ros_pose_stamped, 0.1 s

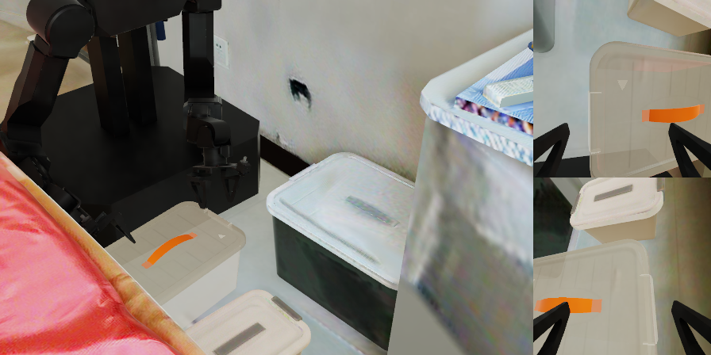R 374 -329 243, 69 35 -63, 14 -92 -36, 100. L 362 -35 246, 37 -29 -88, 14 -92 36, 99. Camera 1434 -793 1263, -61 53 -59, 65 76 0
right_pose: {position: {x: 0.3736, y: -0.3293, z: 0.2427}, orientation: {x: -0.903, y: 0.008, z: -0.383, w: 0.196}}
right_gripper: {position: 0.0995}
left_pose: {position: {x: 0.3623, y: -0.0351, z: 0.2455}, orientation: {x: 0.965, y: 0.100, z: 0.174, w: 0.167}}
left_gripper: {position: 0.0989}

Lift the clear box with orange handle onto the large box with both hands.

right_pose: {position: {x: 0.3717, y: -0.3331, z: 0.2356}, orientation: {x: -0.905, y: 0.014, z: -0.376, w: 0.198}}
right_gripper: {position: 0.0993}
left_pose: {position: {x: 0.3582, y: -0.0364, z: 0.2351}, orientation: {x: 0.969, y: 0.094, z: 0.170, w: 0.153}}
